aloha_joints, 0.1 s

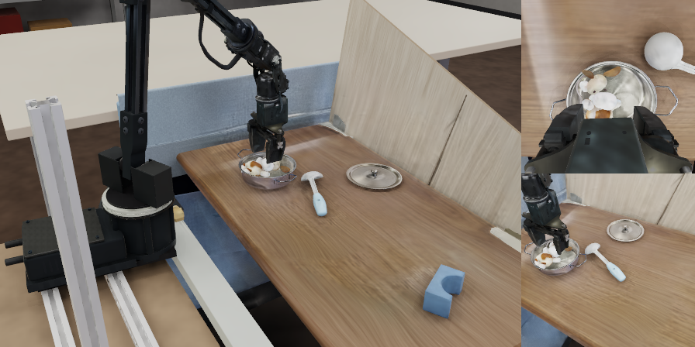R joints 29 9 29 3 50 23, 248 135 54, 1 0 -100, 7 -100 0, 52. Camera -90 -612 448, 35 81 -47, 91 -40 0
[0.507, 0.150, 0.499, 0.056, 0.876, 0.394, 1.00]

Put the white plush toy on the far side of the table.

[0.516, 0.160, 0.497, 0.056, 0.873, 0.397, 1.00]
